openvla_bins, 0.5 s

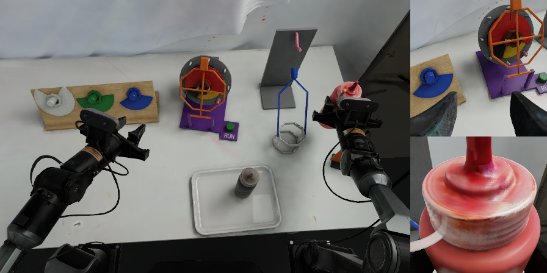R 375 -93 765, 17 -69 71, 99 12 -12, 67. L -176 -25 665, 35 -51 79, 92 36 -17, 45. Camera 871, -1 -42 -91

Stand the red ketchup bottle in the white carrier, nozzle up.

82 129 106 129 113 108 129 128 128 128 128 128 128 118
